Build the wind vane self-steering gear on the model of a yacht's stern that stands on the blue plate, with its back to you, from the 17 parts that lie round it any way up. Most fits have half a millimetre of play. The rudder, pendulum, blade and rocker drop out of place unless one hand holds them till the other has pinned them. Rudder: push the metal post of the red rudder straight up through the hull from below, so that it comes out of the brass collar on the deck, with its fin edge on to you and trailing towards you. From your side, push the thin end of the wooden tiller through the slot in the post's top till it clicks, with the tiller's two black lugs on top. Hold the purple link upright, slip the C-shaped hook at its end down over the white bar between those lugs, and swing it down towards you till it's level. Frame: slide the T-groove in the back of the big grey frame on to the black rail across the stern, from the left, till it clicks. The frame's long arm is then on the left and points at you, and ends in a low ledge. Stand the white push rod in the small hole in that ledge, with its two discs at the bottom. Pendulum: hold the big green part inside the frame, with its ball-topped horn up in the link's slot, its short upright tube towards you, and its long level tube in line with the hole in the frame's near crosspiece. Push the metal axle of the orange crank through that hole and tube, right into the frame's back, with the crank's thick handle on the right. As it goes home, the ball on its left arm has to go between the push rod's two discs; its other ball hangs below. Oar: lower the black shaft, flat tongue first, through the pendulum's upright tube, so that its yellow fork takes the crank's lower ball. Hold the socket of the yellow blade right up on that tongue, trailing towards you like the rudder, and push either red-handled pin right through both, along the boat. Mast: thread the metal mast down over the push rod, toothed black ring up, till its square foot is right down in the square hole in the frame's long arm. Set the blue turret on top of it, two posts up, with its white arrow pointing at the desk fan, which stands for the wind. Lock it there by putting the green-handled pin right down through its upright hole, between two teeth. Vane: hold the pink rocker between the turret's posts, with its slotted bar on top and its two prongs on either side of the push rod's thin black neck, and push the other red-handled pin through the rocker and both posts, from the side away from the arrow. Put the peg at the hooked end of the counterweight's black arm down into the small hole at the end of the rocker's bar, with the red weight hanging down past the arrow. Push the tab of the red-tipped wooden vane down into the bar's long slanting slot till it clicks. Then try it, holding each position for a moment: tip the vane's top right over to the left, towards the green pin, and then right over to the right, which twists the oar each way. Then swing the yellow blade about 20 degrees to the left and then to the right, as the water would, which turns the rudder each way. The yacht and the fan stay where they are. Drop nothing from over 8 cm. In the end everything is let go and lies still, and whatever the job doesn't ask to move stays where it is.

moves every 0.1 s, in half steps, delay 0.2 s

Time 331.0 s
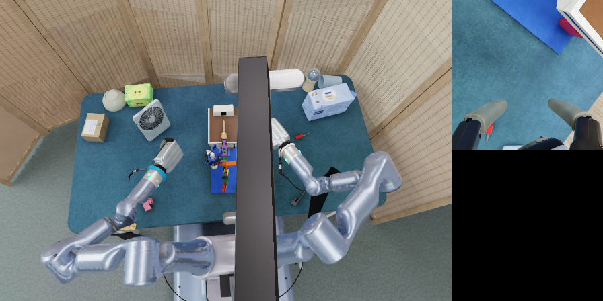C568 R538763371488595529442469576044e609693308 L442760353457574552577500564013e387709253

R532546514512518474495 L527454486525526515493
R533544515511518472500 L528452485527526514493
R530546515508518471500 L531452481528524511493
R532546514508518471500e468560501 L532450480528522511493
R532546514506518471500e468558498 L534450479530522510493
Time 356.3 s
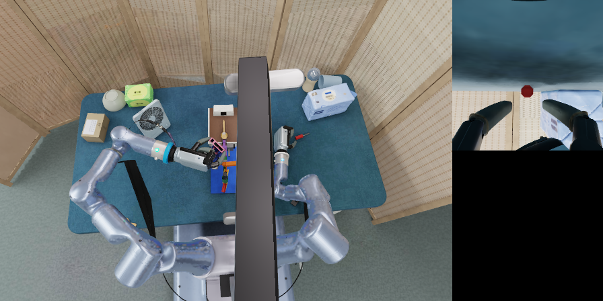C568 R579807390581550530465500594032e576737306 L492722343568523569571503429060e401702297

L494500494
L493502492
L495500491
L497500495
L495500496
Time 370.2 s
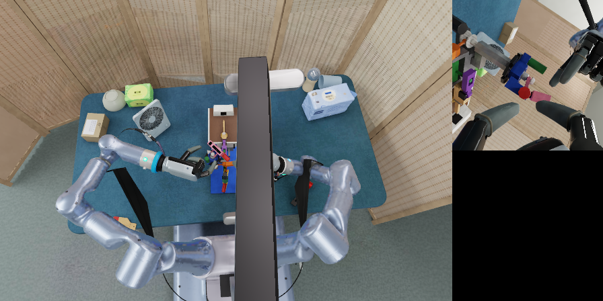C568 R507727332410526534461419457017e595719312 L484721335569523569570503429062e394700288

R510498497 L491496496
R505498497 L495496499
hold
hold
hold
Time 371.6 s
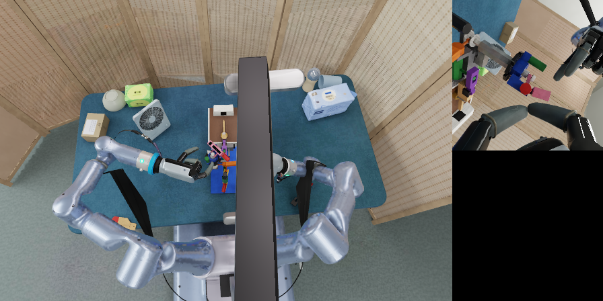C568 R509727331410526534461418458000e597719310 L482720333568523569571503429062e393699287

hold
R486508499
R475516497
R480512498
R482508501
R482508504
R479508504
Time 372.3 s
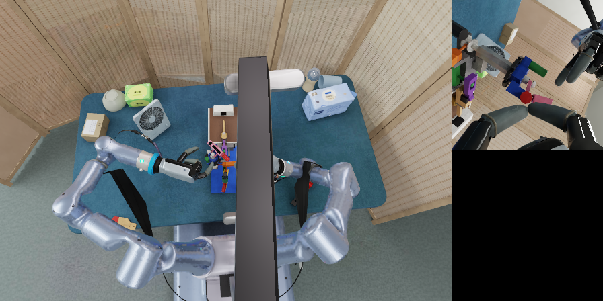C568 R506728331409526534461418458000e595721310 L482720333568523569571503429062e393699287

R488504503
R490500506
R490498511
R488498512
R489500509
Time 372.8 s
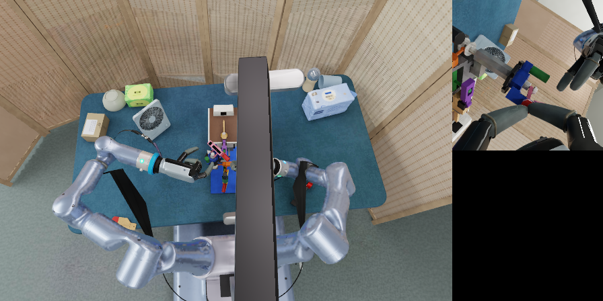C568 R503730332409526534461418458000e592723311 L482720333568523569571503429062e393699287

R489500509
R494498506
R498498504
hold
hold
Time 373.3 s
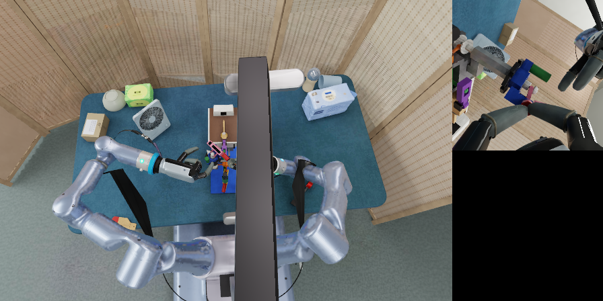C568 R501730334409526534461418458000e590723312 L482720333568523569571503429062e393699287

R506498494
R512500488
R510502489
R510502489
R512500488
R513502490
R511500491
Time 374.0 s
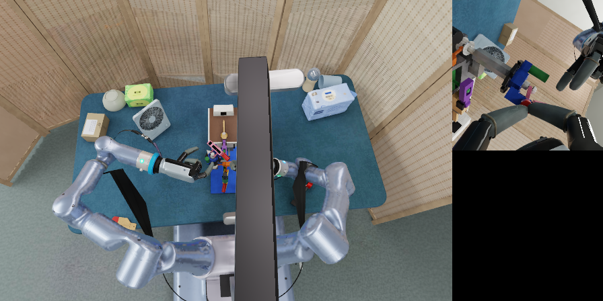C568 R503730332409526534461418458000e592723311 L482720333568523569571503429062e393699287

R512500488
R512502488
R508502493
R503500498
hold
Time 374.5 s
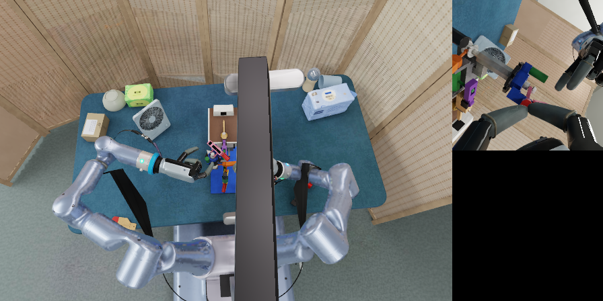C568 R506730330409526534461418458000e595722310 L482720333568523569571503429062e393699287

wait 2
R527516498497502495500
R551532499492506491500
R561540500489508490500
R559542501487510487500
R559544501485510483500
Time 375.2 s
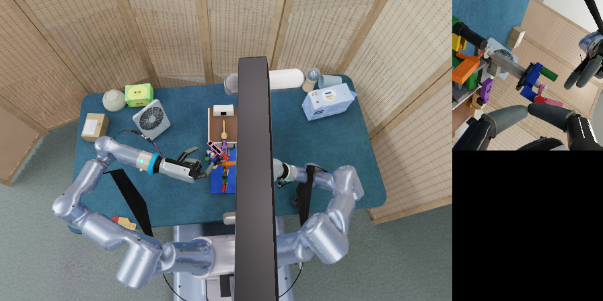C568 R512734329411530535457418462000e599722307 L482720333568523569571503429062e393699287

R558544502485510483500
R557544505482512483500
R558546507480514479500e543482460
R548536506485512483500e535484465
R548536506485512483514
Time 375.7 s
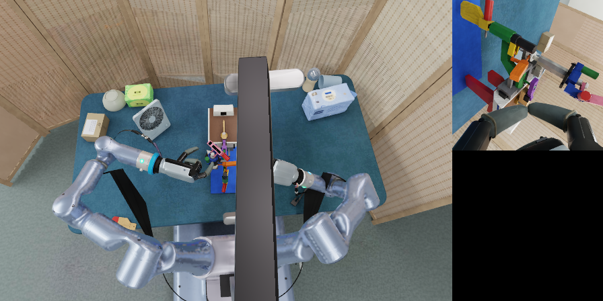C568 R525744330419545537445420476000e607719301 L482720333568523569571503429062e393699287

R551542504479514480506
R543534505483512484500
R543534505485512483505
R550540505480514479507
R540530504483510484500
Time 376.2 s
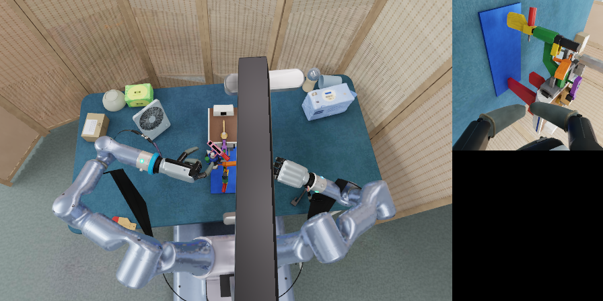C568 R537753331431562536432427495004e615714293 L482720333568523569571503429062e393699287

R540530504483510484509
R547540504479514480509
R537530503486510485506
R538530505486510485511
R550538505480514479511
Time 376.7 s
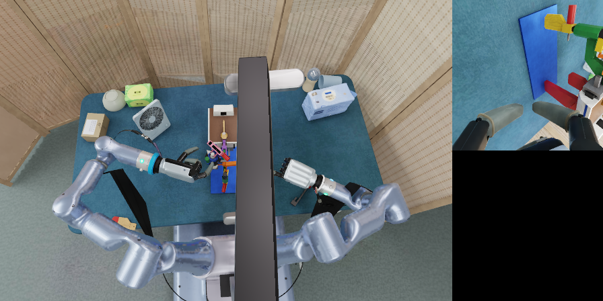C568 R549763331446578531421440515009e620706289 L482720333568523569571503429062e393699287

R540530504485510483507
R539530502485510483510
R549540503479514480509
R540530504483510484506
R540530504486510485505
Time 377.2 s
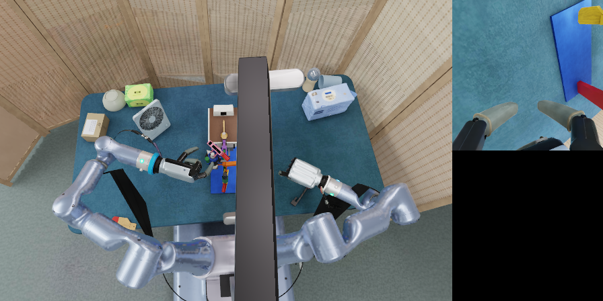C568 R557770332459588525416453528021e622700287 L482720333568523569571503429062e393699287

R547538504481512481505
R543534505485510483500
R541532506486510485500
R549540503483512484500
R548540506485510483500
